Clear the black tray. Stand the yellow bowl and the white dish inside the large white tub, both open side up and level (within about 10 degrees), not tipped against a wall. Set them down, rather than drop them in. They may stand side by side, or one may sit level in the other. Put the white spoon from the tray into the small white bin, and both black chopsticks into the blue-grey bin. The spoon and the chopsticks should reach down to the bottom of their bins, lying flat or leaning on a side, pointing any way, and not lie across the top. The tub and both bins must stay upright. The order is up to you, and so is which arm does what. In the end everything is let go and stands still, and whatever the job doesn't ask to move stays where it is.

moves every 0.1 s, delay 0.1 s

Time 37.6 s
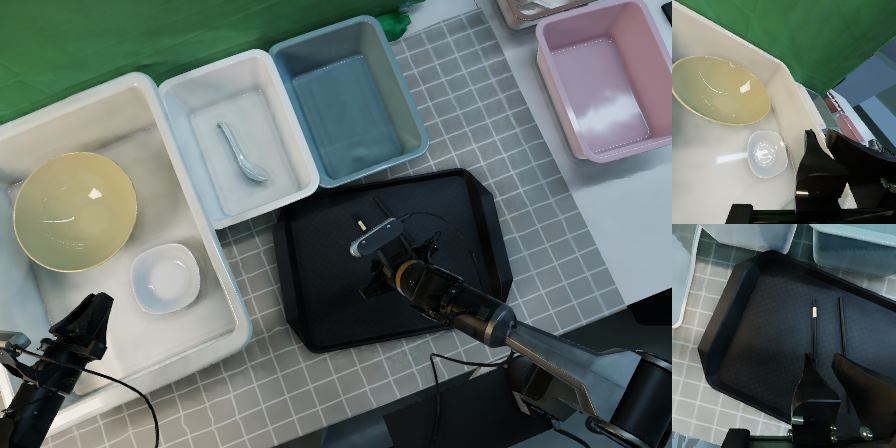C579 R523728276478592531582500558031 L414690258528534590580440498022

R515506490
R512505492
R510504492
R510504493
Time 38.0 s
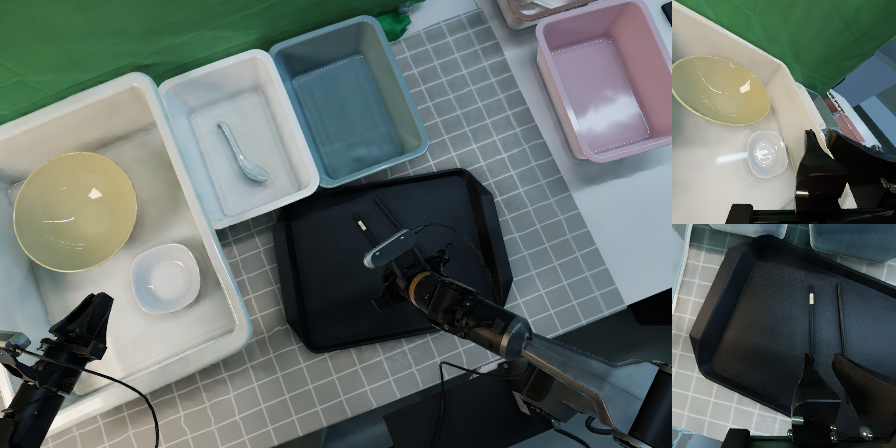C579 R527729272478592531582500557031 L414690258528534590580440498022

R509504494
R509504495
R509504494
R509504494
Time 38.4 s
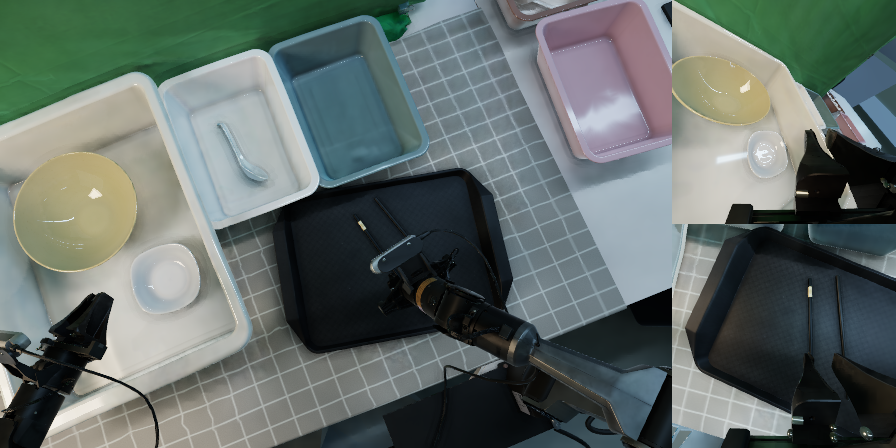C579 R530730270478592532582500557031 L414690258528534590580440498022

R506503496
R504502498
R502502499
R502502499
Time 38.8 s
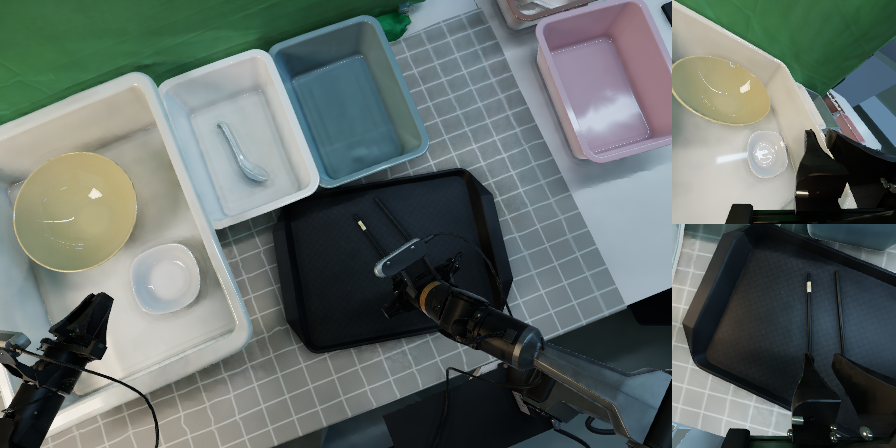C579 R531731269478592532582500557031 L414690258528534590580440498022

R502502499
R503501499
R502501500
hold
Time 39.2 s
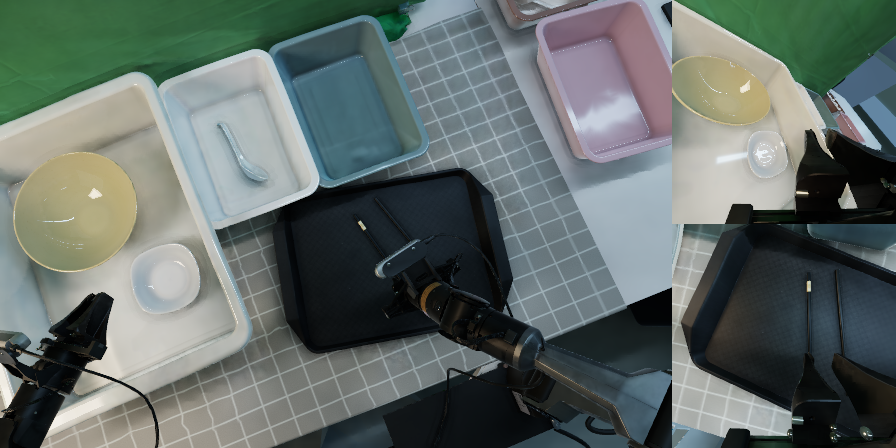C579 R531731269478592532582500557031 L414690258528534590580440498022

hold
hold
R499515502499501499500
R497529504498501498500
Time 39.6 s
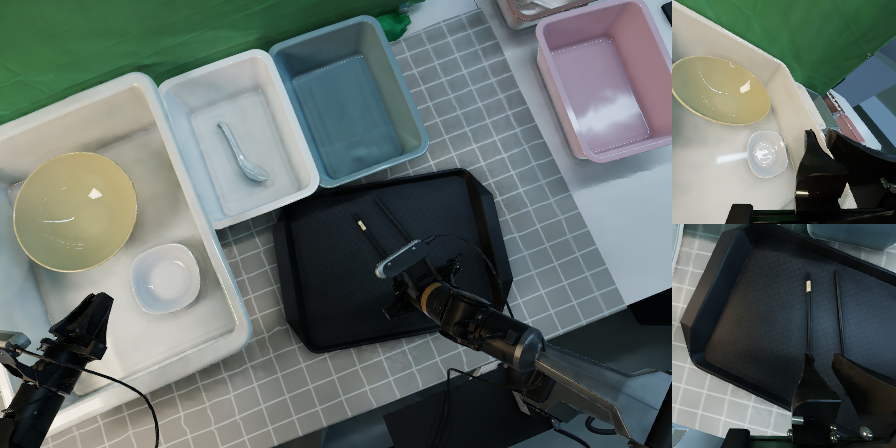C579 R531731269477592532582500557031 L414690258528534590580440498022

R497536505498501498500
R497537505
R499529505
R499524504
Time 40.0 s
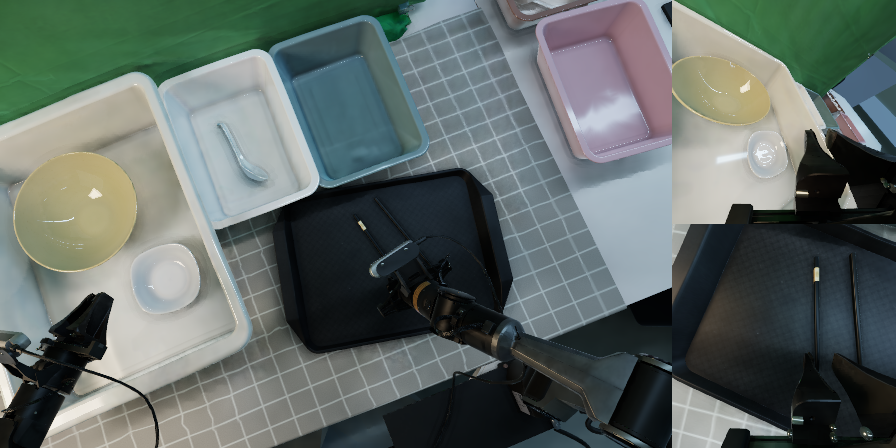C579 R530742270479593531582500558031 L414690258528534590580440498022

R500516503
R501511503
R502507502500501499469
R502505501499501499469
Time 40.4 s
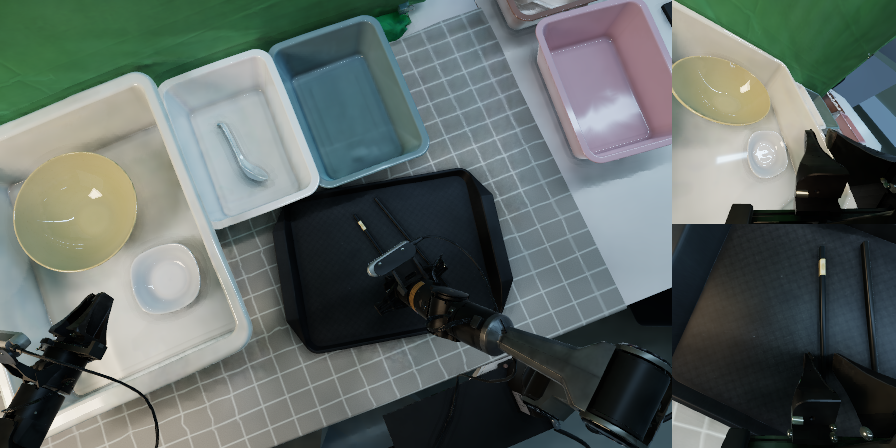C579 R529746271478592531582500558024 L414690258528534590580440498022

R503504501499501499483
R503504501
R503504501
R502503500
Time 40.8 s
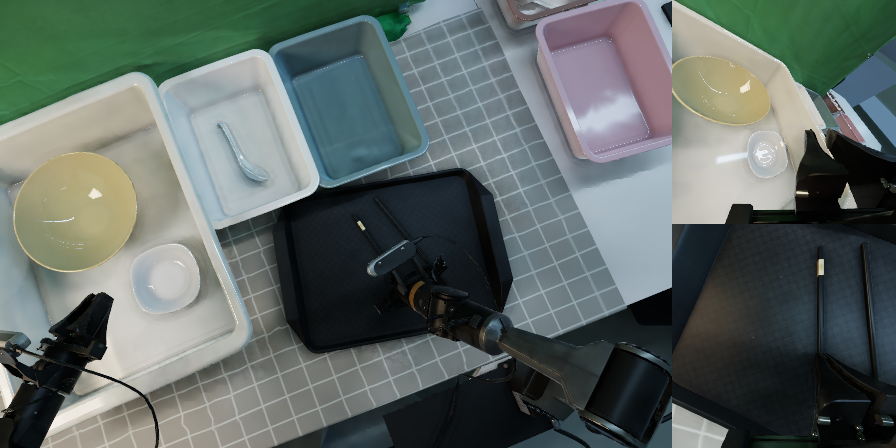C579 R529746271478592532582500557005 L414690258528534590580440498022

R501487502
R501470504
R498453509501500500497
R494441514503500503497
